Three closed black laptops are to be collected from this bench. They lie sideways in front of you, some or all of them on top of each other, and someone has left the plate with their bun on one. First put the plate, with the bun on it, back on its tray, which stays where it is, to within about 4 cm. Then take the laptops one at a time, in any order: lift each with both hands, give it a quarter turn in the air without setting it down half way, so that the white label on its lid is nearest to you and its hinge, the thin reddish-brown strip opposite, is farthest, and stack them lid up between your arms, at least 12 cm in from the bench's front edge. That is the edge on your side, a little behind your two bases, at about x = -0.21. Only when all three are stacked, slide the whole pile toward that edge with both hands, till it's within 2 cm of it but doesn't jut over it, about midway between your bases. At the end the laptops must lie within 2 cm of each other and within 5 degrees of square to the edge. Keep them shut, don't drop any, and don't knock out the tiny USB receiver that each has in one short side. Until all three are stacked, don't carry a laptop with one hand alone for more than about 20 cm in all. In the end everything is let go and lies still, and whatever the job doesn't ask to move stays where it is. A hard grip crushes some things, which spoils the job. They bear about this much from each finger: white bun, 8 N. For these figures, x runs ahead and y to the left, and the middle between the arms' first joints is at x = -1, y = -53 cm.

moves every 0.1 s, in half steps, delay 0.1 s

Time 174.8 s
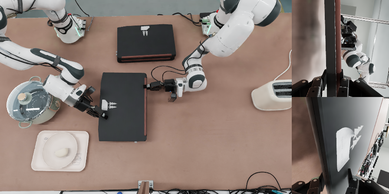C570 R442742301573554458557418493045e328651389 L494737347400497492504401489028e605634392

R518432508493500507490 L516486488468498507490
R518434508493500507490 L515486487467498505490
R518438508493500507490 L515486487467498505490
R516442510493500507490 L513486488470498505490
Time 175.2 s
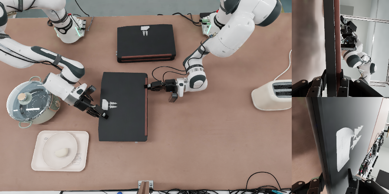C570 R442739300572555457558419494045e330647389 L495736347400495492505400492028e605634392

R515448511494500505490 L512488489473498505490
R512452511 L509488489473498505490
R511454512 L508488491474498504490
R511454512 L506488489474498504490
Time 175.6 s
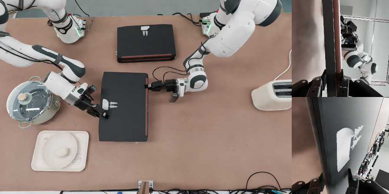C570 R443738300571555456560420495045e333644389 L496736347400495491506400494029e606634392

R509456510 L506488489474498504490
R508464509 L504490489479498503490
R507474507 L501492489484498503490
R505486506 L496496490489498502490
